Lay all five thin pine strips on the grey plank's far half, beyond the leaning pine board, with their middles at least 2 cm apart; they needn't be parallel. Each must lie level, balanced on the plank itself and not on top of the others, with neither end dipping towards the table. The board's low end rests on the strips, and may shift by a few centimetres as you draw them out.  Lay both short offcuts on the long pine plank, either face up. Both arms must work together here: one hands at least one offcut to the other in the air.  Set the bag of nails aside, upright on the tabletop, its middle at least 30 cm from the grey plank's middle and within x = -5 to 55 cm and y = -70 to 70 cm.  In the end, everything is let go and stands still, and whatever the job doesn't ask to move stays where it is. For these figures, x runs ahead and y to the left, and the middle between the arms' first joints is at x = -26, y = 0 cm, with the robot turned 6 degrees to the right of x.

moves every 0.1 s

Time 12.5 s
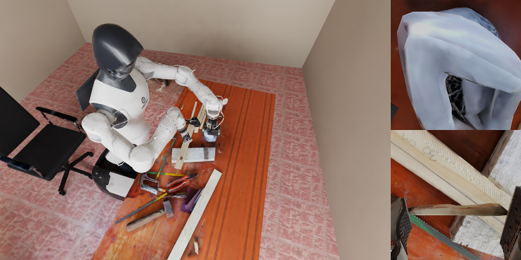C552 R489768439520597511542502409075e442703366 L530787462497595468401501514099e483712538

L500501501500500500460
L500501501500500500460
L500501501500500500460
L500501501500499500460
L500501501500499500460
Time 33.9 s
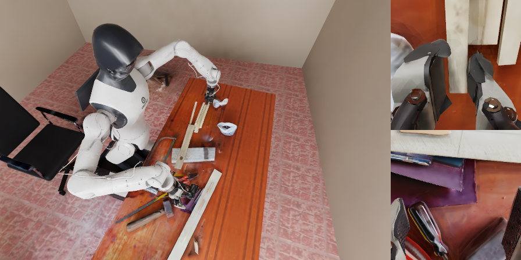C552 R490762335548586483462503408078e386702333 L531784545494598480405501531013e480669554

L490467463499497499490
L486480452499495500490
L479492444499495501490
L479497440499495500490
L477499439500495500490
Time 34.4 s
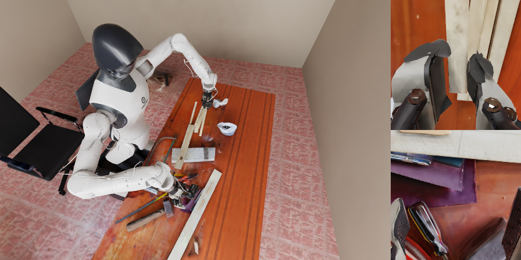C552 R490762335548586483462503408078e386702333 L523778520497598479402502520013e477657550

L478499440500495501490
L478500440500495501490
L478501440500494500490
L476501441500495500490e507501481
L477501441500495501490e507505482
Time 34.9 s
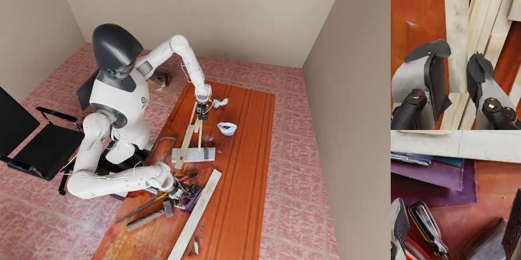C552 R490762335548586483462503408078e386702333 L513778489500598479400502509013e481654536

L477501439499494501490
L477501439500494500490
L482506443500496500490
L487511444500498500490e511521470
L495514457e511524477
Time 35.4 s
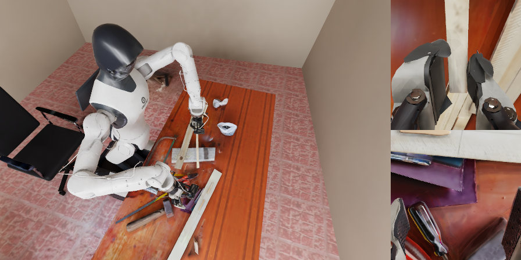C552 R490762335548586483462503408078e386702333 L505780461502598479400502501013e485659522

L497514467
L500512484
L500510494
L501506500
L501503500
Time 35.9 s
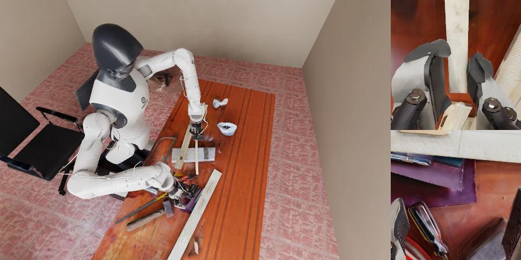C552 R490762335548586483462503408078e386702333 L504785454501598479400501501013e487664517

L502501500
L502501500
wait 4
L501500501500500500514
L501500501500500500507
L500500501500500500505
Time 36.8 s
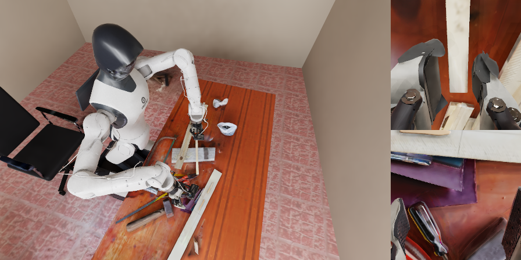C552 R490762335548586483462503408078e386702333 L504785454501598479400502500021e487664517

hold
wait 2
L499492502
L500484505
L503475515
L504471524500501500500
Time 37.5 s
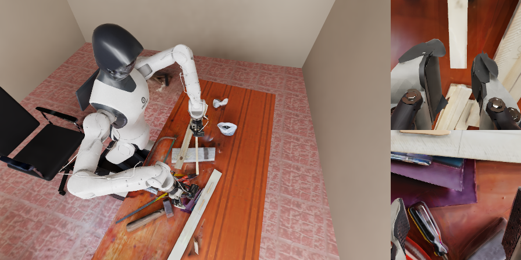C552 R490762335548586483462503408078e386702333 L505778458501598479400501501021e485660522

L510482541500503500500
L514494552500505500500e494501548
L516503560500504500500e494509552
L514505559499504501500
L514506559500505501500
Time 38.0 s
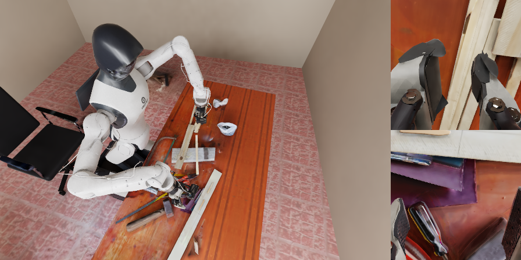C552 R490762335548586483462503408078e386702333 L511776486499598478401501511021e481660544

L517506560500504500500
L518505559500504500500e486517542
L518505560500504500500e485520541
L518505558499503500500
L517506558500503500500
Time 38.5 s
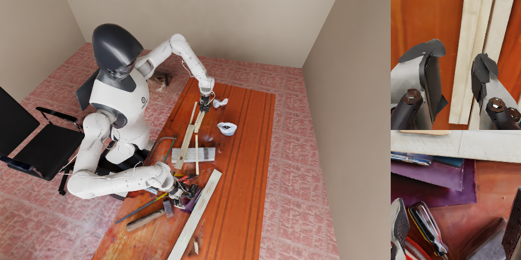C552 R490762335548586483462503408078e386702333 L520779516497598479402502522021e474667561

L517506560500504500500
L517506560500504500500
L517506557500503500500
L516505552500503500500
L511504538500502500500
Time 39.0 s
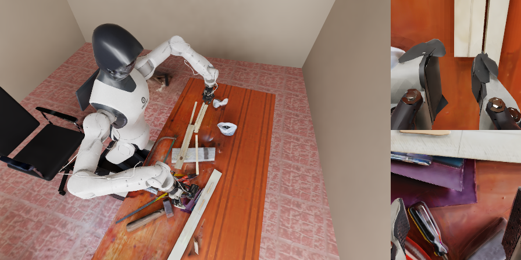C552 R490762335548586483462503408078e386702333 L527782543495598479405502530021e471673568

L508503527
L504502513e505497493
L502501505e505495493
hold
hold
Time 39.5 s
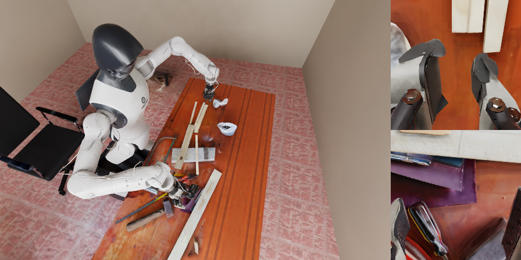C552 R490762335548586483462503408078e386702333 L529783548495598479405501530021e472673566

hold
hold
L502507504500501500500
L503516509
L502521511
L501521510e512509487
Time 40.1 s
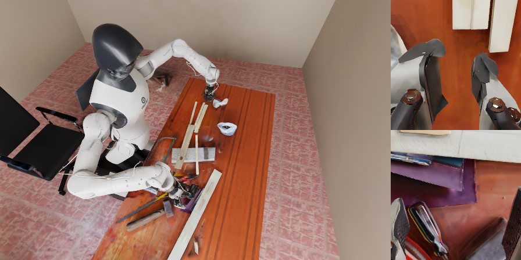C552 R490762335548586483462503408078e386702333 L530788551495597478405502531020e474675564

L500516502e510504488
L497512498
L495506490
L493502483
L494499479
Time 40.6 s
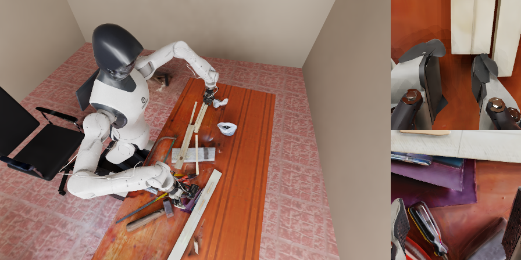C552 R490762335548586483462503408078e386702333 L528792547495598479405502531020e477675561

L493500480e503491493
L493500481e504491492
L494500485
L496500491501501500480
L498500496501501500480
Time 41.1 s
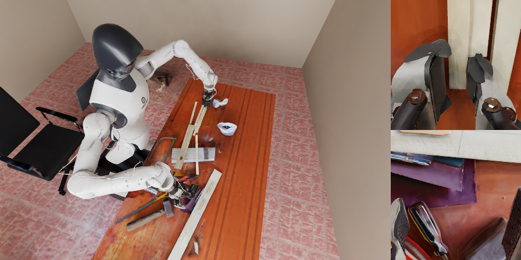C552 R490762335548586483462503408078e386702333 L526792540495598480405501531013e478673559

L500499499500500500488
L500500500500500500488
L500500500500500500488
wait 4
L499491498
L499483497
L499468492
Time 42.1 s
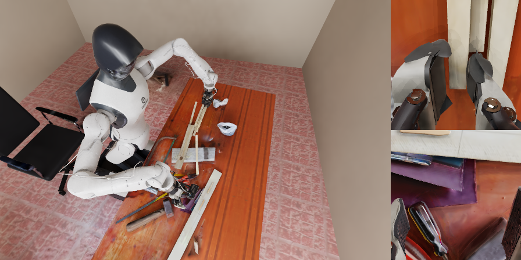C552 R490762335548586483462503408078e386702333 L525787539494598480405501531013e476670559

L498458488500499500490
L495468467499496499490
L491485449499494499490e503479483
L485496439500495500490e511483473
L486499440501495500490
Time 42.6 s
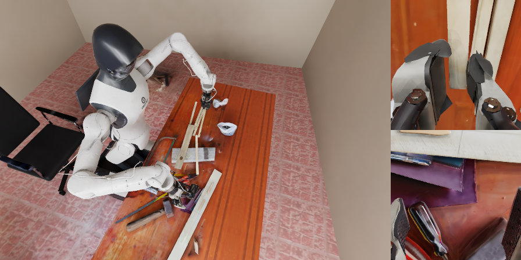C552 R490762335548586483462503408078e386702333 L522777518497598479402502521013e476660555

L484501437500494501490
L484501437500494501490
L484502437500495500490e513502473
L485502437501494500490e512506474
L484502435500494501490
